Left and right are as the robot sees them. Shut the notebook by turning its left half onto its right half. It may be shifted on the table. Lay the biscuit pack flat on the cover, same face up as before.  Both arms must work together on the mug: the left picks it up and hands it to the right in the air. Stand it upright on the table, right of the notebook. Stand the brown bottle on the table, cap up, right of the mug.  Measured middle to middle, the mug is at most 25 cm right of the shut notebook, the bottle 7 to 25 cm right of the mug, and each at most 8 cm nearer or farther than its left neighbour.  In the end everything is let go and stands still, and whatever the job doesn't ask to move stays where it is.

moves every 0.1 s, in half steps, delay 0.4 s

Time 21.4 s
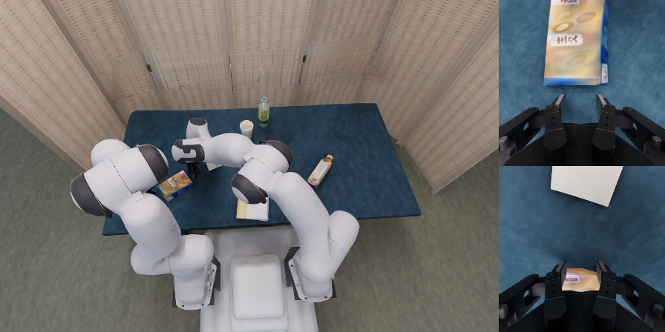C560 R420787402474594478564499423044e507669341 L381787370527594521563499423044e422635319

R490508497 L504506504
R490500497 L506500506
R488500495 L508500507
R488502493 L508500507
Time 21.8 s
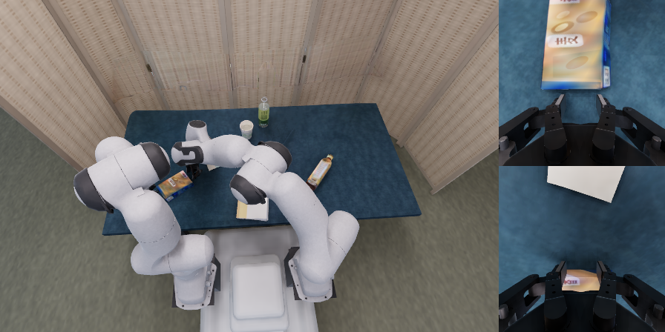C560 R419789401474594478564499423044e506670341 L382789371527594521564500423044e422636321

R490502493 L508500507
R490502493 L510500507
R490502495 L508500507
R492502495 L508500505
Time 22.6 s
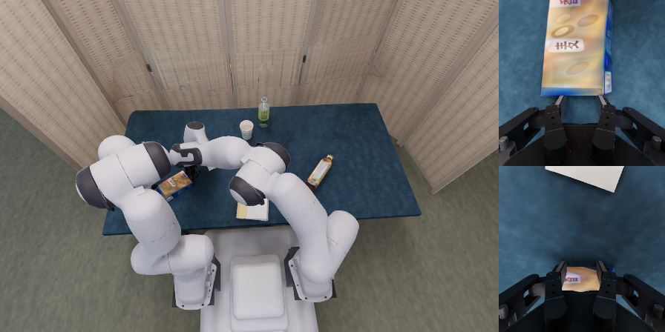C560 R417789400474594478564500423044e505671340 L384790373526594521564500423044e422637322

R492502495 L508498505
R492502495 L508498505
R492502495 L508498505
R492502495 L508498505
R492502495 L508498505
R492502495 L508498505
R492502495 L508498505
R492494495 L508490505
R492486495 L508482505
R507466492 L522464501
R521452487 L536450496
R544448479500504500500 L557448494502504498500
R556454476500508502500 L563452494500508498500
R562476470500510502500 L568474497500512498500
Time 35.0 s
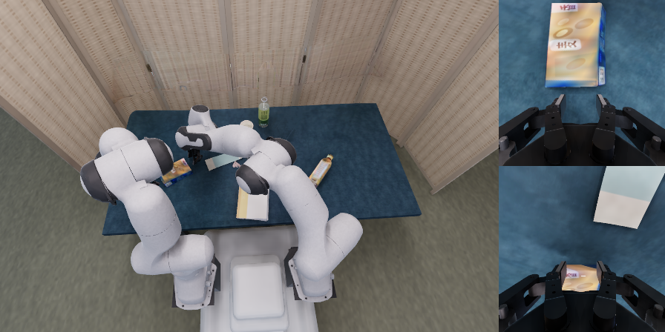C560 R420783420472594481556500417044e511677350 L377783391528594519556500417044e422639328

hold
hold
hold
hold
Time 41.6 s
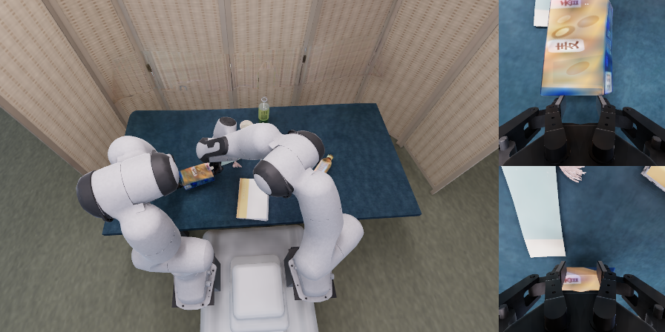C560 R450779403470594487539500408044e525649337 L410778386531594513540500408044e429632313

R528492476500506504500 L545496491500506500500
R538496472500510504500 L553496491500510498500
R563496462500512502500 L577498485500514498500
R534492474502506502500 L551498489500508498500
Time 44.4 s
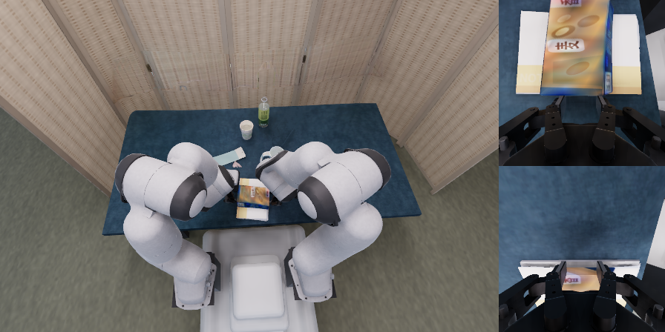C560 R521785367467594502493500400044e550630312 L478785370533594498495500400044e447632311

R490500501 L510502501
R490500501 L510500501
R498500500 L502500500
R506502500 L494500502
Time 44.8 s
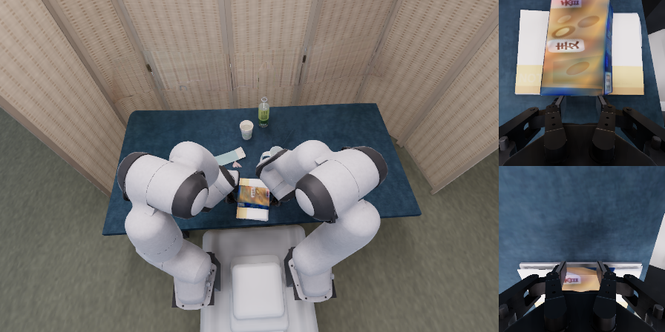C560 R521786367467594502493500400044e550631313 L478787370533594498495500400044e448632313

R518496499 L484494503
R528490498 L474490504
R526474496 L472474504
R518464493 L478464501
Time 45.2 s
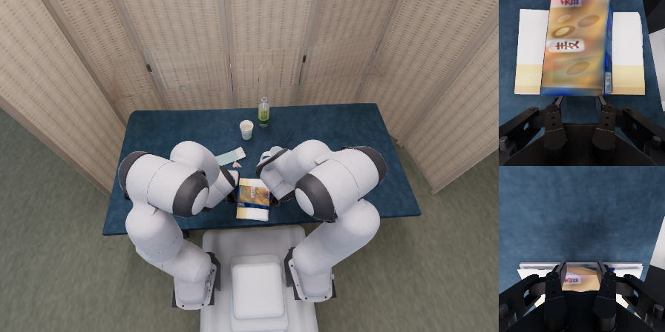C560 R521786367466594503493500400044e550631313 L478787370533594498494500400044e448632313

R511452493 L488450499
R511450493 L490448499
R510468495 L490468499
R506490494 L490490499
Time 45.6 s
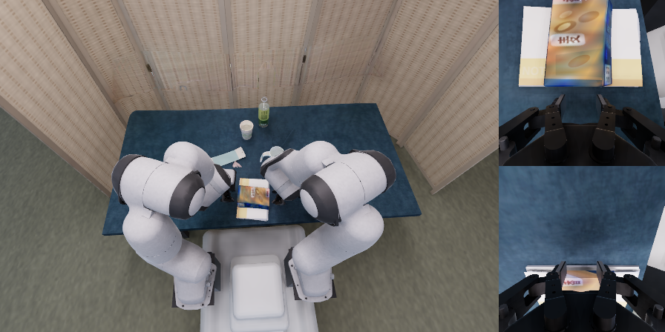C560 R525783368466594503493500400044e553629309 L474784371534594498494500400044e445631310

R504508494 L492506497
R504504498 L496502502
L496500504
R504502496 L496500504
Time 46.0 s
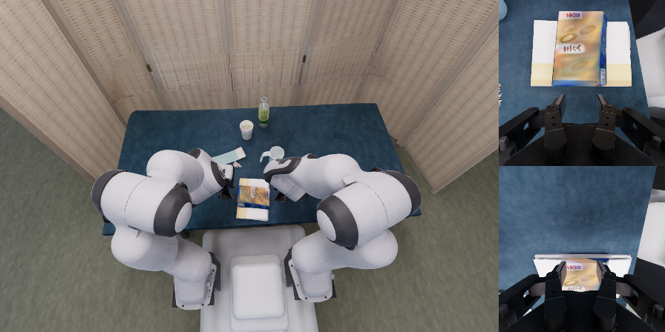C560 R526775367465594503493500400044e560628297 L474776370534594498494500400044e440629300

R502500498
hold
hold
hold
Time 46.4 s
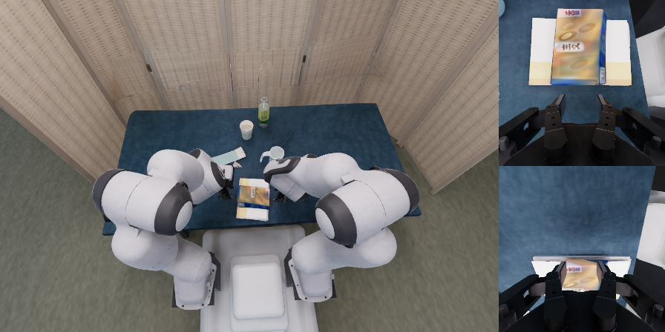C560 R526776367466594502493500400044e559628298 L473776370534594498494500400044e440629301

hold
R515484509501500508540 L514488523500500496500
R529466522501498516540 L531474544501498492500
R538456529501498522539 L542466559501494490500
R523474518499498514530 L526480534498496494500
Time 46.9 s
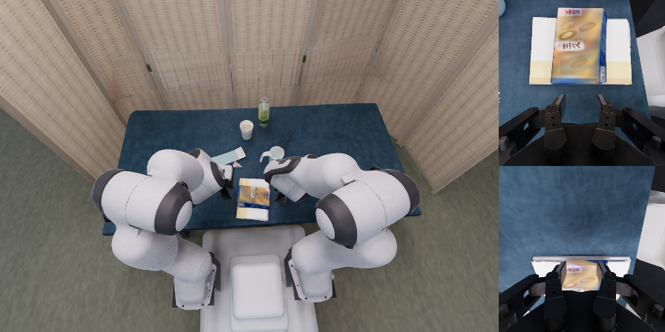C560 R527776367466594502493500400044e561628296 L473776371534594498494500400044e440629301

R517478515499498512521 L524486532498496494500
R521470519501498514511 L531482542499496492500
R536454530501498522500 L544474563501494490500
R525470518501498514500 L530486538498496494500
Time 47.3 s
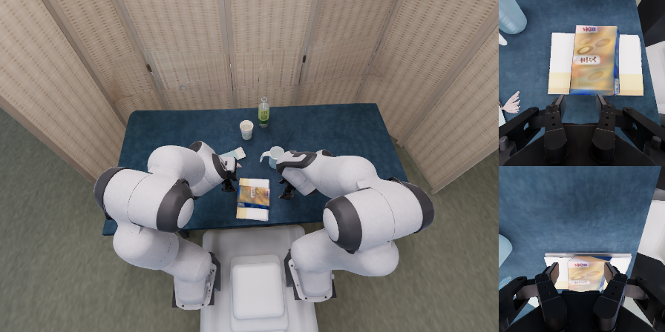C560 R533769372455589503493500400074e564628292 L479771380539592499496501400044e441629303

R519476515499498512500 L526492534500496494500
R519472519501498514500 L533490542501494492500
R534458530501498522500 L548482563501494488500
R527474520499498514500 L533492540499496492500
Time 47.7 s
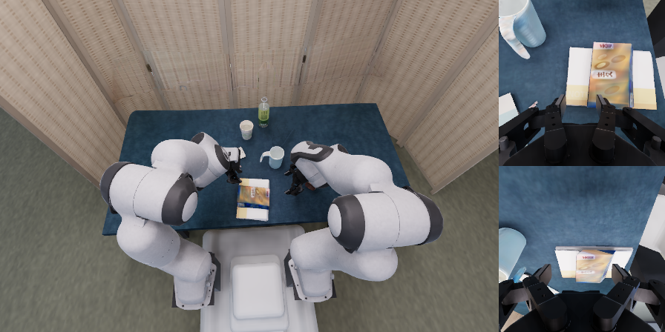C560 R538762376445584503494500400085e567628290 L485767389543590500499501400044e443630307

R519478515499498512500 L530496536498496494500
R521472519501498516500 L533492542499494492500
R534458528501500520500 L546490559501494490500
R529474522499498514500 L533496542501496492500
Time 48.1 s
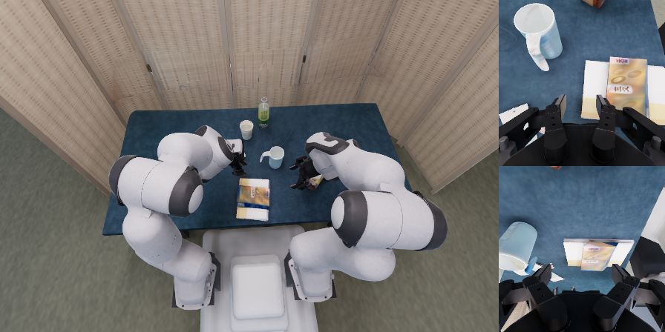C560 R543756379437578504495500400085e568628290 L491765397547588502503501400044e445632312

R513484513499496510500 L524498528500496494500
R509484513501498510500 L520492525500498494500
R519480515501500510500 L524492530500498494500
R515484513499500508500 L520498525
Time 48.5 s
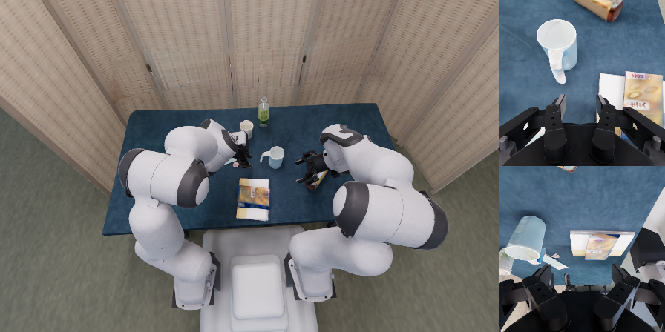C560 R548750383429571503495500400085e569628293 L497764407552586504506501400044e448634318

R507490509500498506500 L515498517498498496500
R507492509 L513496513
R507490509500500506500 L513496513500498496500
R508492507 L513498513
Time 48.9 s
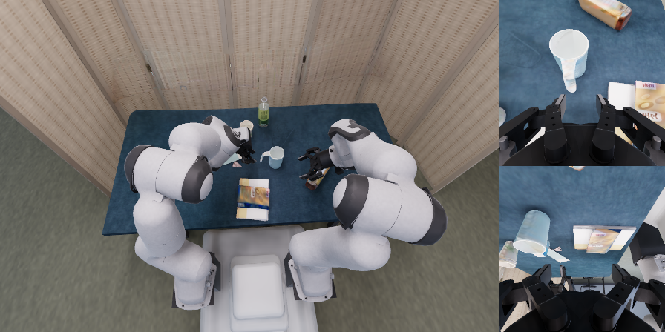C560 R551746386425566503496500400085e570628296 L501763412554584505508501400044e449636322

R508494507500500506500 L513498513500498496500
R507492509 L511496513
R504494506 L508496507
R502498504 L506498502
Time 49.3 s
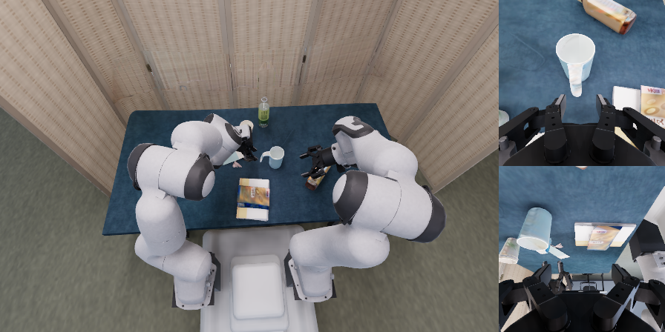C560 R552744387423564502497500400085e570628298 L503763415556583505509500400044e450637324

L504498498
hold
hold
hold
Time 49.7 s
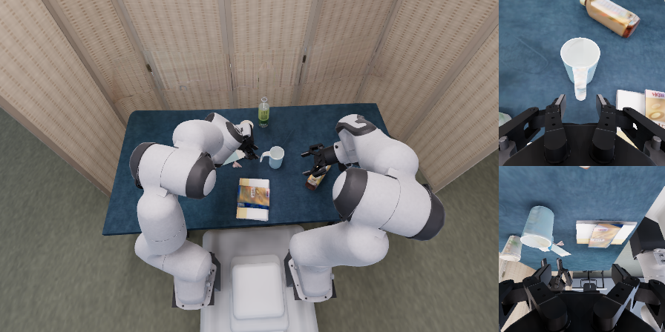C560 R553743388422562503497500400085e570628299 L504763417557582506509500400044e450638325

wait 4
L512518501
L522532503
L526542508
L516524507
L512512505
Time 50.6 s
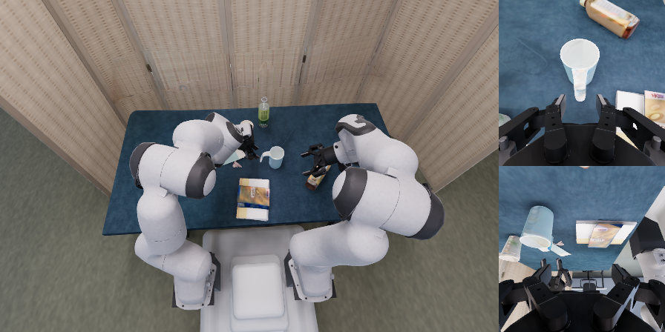C560 R553743388422562502497500400085e570628299 L505763417557582505510500400044e451639326

L510512503
L512520503
L510520505
L510514505
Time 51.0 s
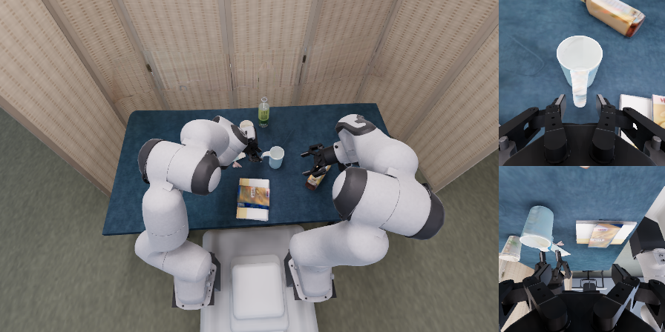C560 R553743388422562502497500400085e570628300 L509769418557582505510500400044e453642330

L510512505
L510514505
L508514505
L504508502
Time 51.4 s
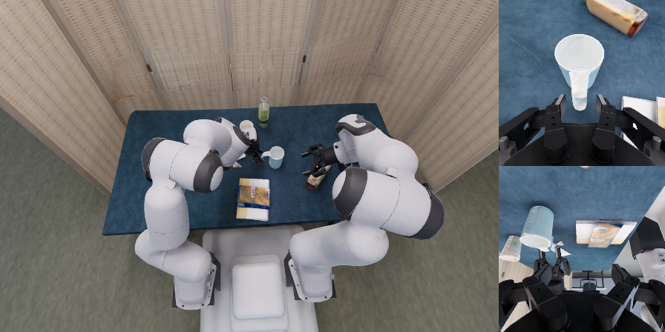C560 R553743388422562502497500400085e570628300 L511772418557582505510500400044e455643332

hold
hold
hold
L502502502500500500460
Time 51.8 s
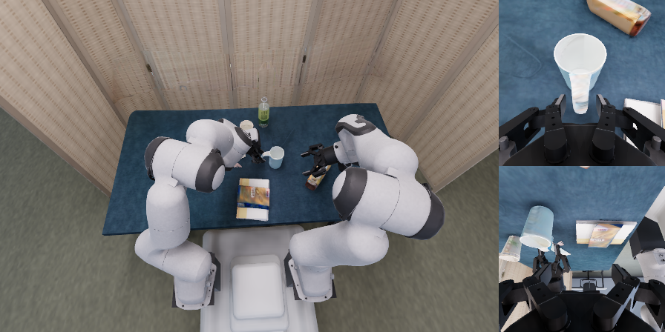C560 R553743388422562502497500400085e570628300 L513774418557582505510500400044e455644333

L502502502500500500460
L500502502500500500460
L500502500500500500468
L500500500500500500477
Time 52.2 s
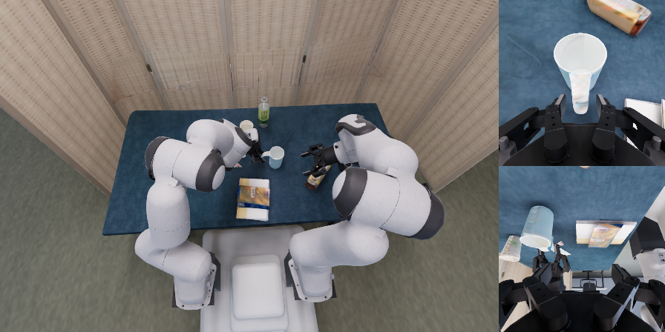C560 R553743388422562502497500400085e570628300 L513774418557582505510500400043e455644333

L500500500500500500479
L500484496500500500479
L500468494500500500479
L506440476500498500490
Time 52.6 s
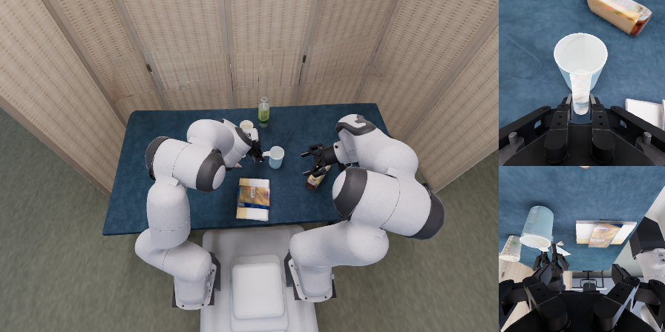C560 R553743388422562502497500400085e570628300 L513774418557582505510500400021e456644333

L511426461498496500490
L516442441498494502490
L518466433500494502490
L516486439500494502490
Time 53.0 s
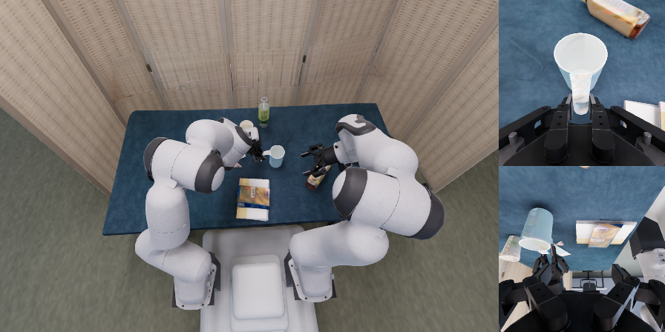C560 R553743388422562502497500400085e570628300 L513770418557582506510500400021e455642330

L518484439500492500490
L518478441500492500490
L516482441502492500490
L511490463
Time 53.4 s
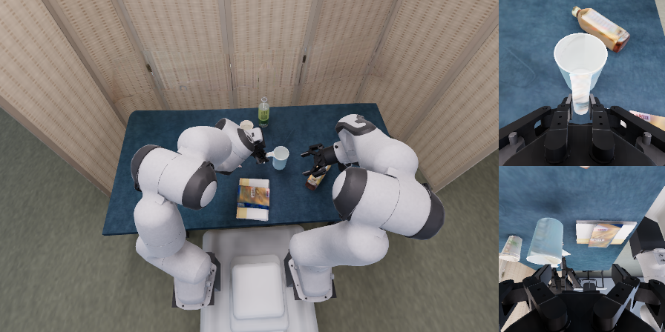C560 R553743388422562502497500400085e570628300 L517760407557582508514500401021e452635318

L506492472
L506492474498496500490
L508490468
L510490473
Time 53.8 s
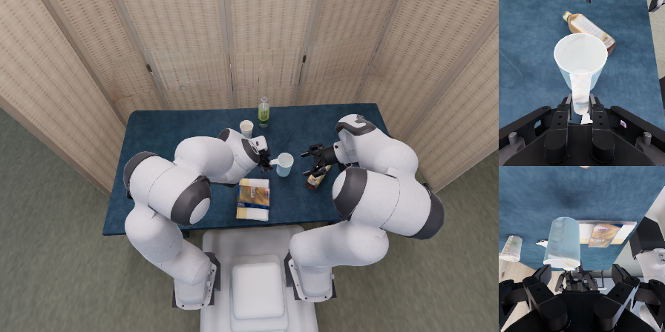C560 R553743388422562502497500400085e570628300 L521756395556582511519500402021e451632310

L505494482502498500490
L503496486
L503494484500498500490
L505494484
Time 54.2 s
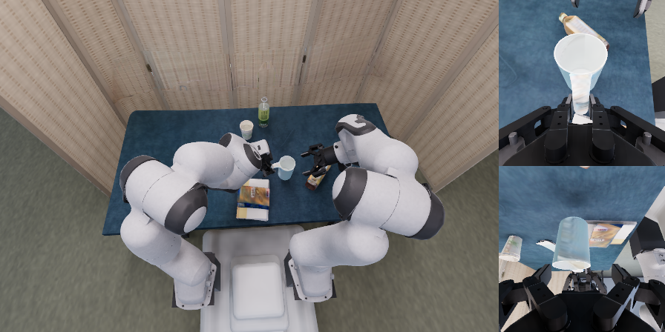C560 R553743388422562502497500400085e570628300 L523755389556582511521499402021e449631305

L503494486500498500490
L503496488
L501496492
L500496498
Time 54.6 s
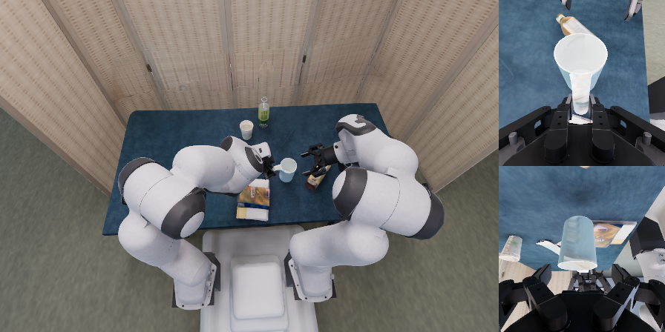C560 R553743388422562502497500400085e570628300 L524754386556582512522500402021e449630303

hold
hold
hold
R478520501
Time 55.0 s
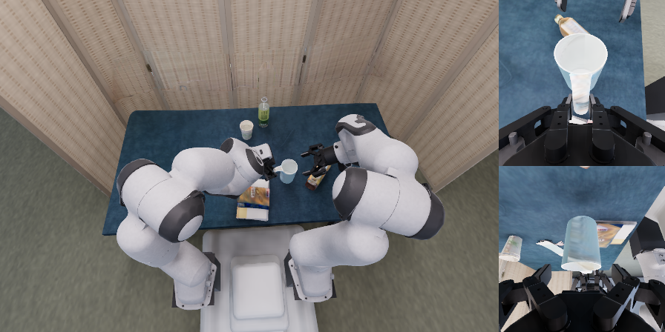C560 R553743388422562502497500400085e570628300 L524754385556582512522500403021e449630302

R458536501
R458540501
R468530504
R476518504
R474522500
R482518499
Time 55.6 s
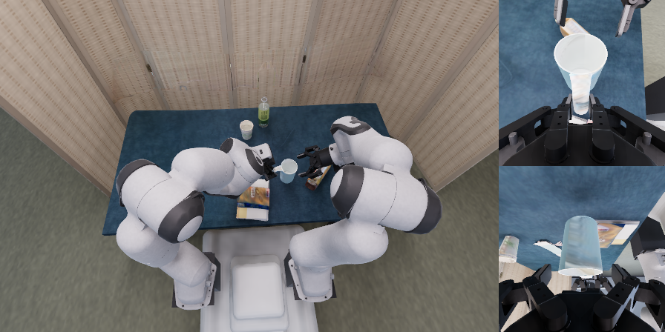C560 R546749388422562501497499400085e569628303 L524754385556582513522500403021e448630302

R488510501
R490508501
R486512501
R486514501
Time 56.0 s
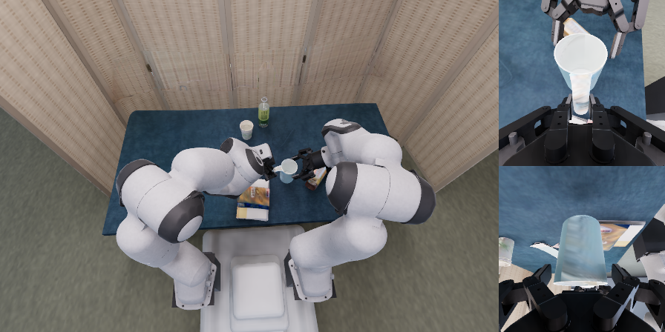C560 R542753389421562502497499400085e568629306 L524754385556582513522500403021e448630302

R488510501
R488510499
R490510499
R494506500
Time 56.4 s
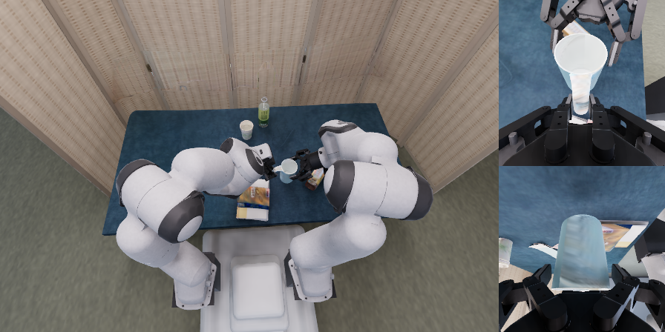C560 R540754389421562502497499400085e567629308 L524754385556582513522500403021e448630302

hold
hold
hold
R500500500502500500460
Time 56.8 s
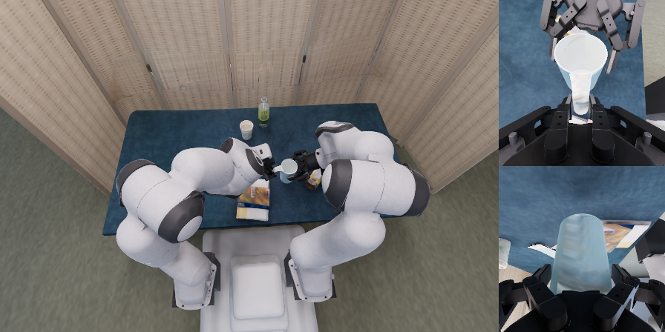C560 R538756389421562502497499400085e566629309 L524754385556582513522500403021e448630302

R500500500502500500460
R500500498500500500460
R500500498500500500460
R500500498500500500460
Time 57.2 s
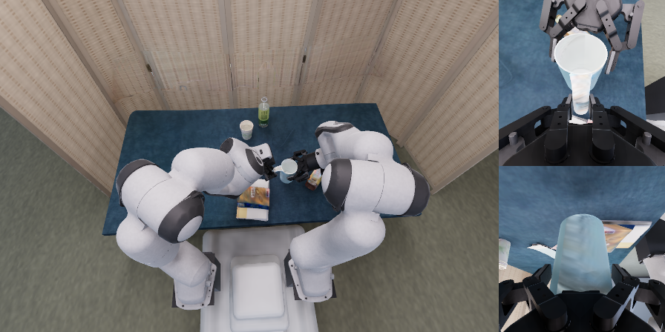C560 R538756389421562502497500400082e566629309 L524754385556582513522500403021e448630302

R500502498500500500460
L498500500502500500540
L498498502502500500540
L480474497500498500540
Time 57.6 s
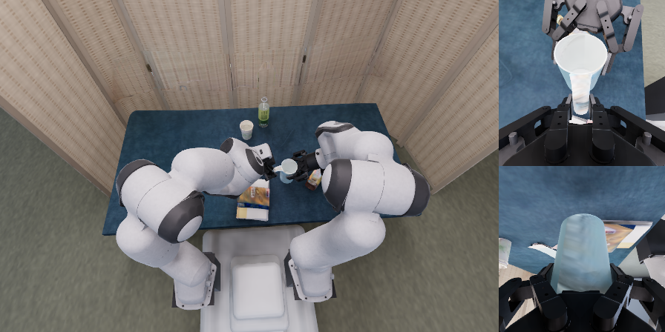C560 R538756389421562503497500400073e566629309 L524754385556582513523499403021e448630302

L463454489498498500540
L453444487498500500540
R507512480 L445460486498500500538
R513524459 L441478490498500500529
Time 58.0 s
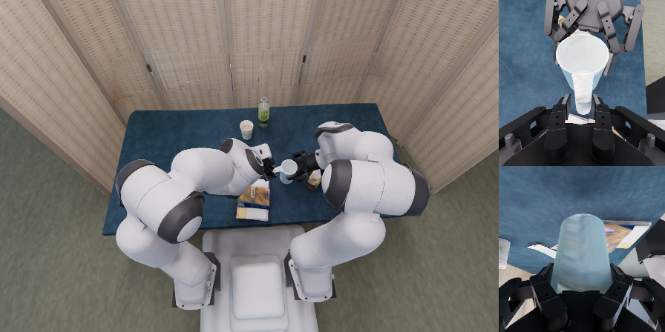C560 R538756388421562503497500400073e566629309 L523752385556582513523500403039e446629299

R518530447 L437482490500500500521
R515528453 L435480490500500500513
R513530461 L435482490
R513534461 L435488490
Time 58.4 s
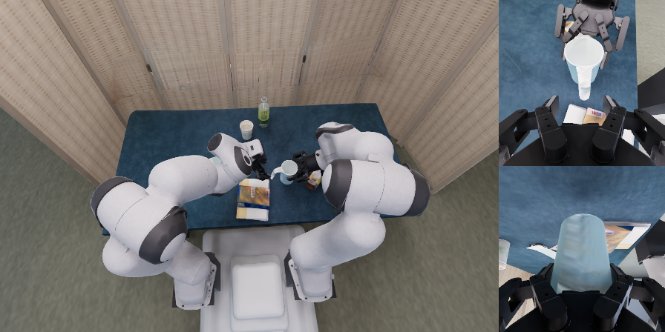C560 R538757386421562503497500400073e566629309 L514744383556582513523500403068e440628289

R510540477 L433488489
R504542494 L433486489
R500546500 L433488489
R498536500 L435486490
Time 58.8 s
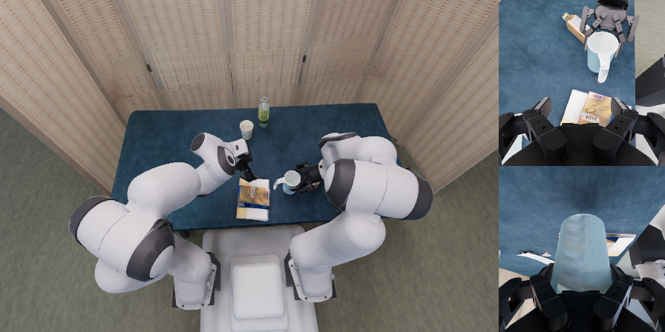C560 R541764377421562503497500400073e567629309 L500740381556582514523501403085e434628280

R498520502 L435488490
R498512504 L438488492
R498510502 L460492493
R498506500 L472494494
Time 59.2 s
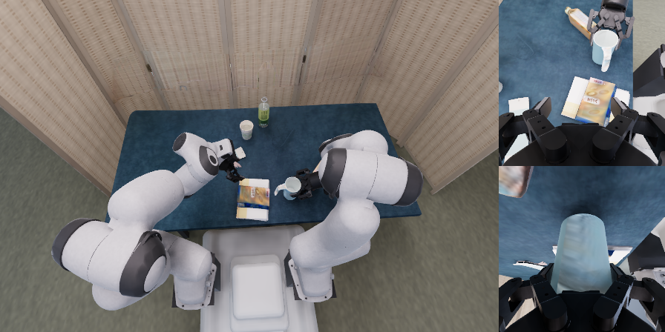C560 R543773374421562503497500400073e566631317 L486737380556582514523501403085e430630271

L472494496
R498496502 L466492496
L474494494
L484498495
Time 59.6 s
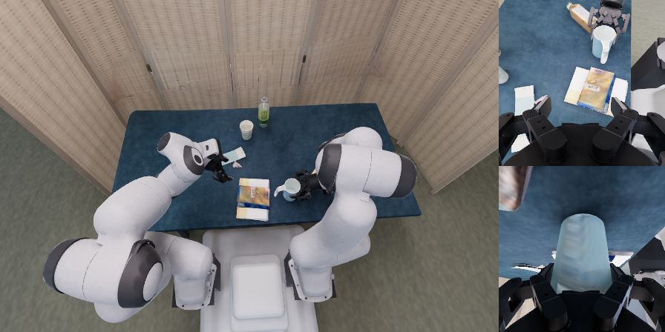C560 R543776374421562503497500400073e565632321 L475735378556582514523500403085e428631265

L484498497
L484496499e510500495
L486496497e512500495
L488496499
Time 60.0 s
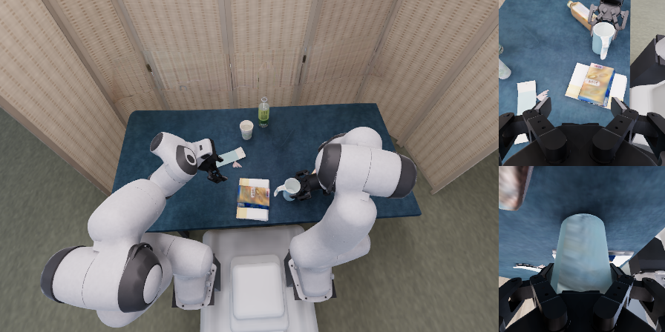C560 R542775374421562503497500400073e565632321 L470734378556582513523500403085e428632262

L490496499
L494496500
hold
hold
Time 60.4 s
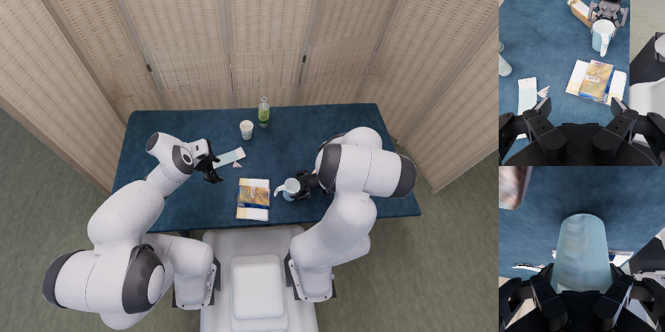C560 R542775374421562503497500400073e565632321 L466734377555582513523500403085e429632261

hold
hold
R500500500500500500514
R502500500500500500512
